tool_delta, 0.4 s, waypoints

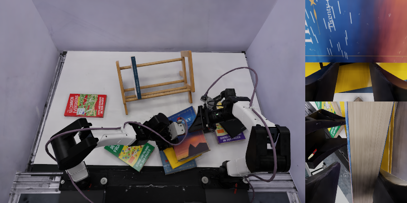R 186 850 355, -79 61 2, 61 78 13, 48. L 83 907 330, 70 69 16, 23 -1 -97, 48. Camera 953, 0 86 51, 100 0 0

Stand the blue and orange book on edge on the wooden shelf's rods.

R504488505505501501495 L512499496500505501501
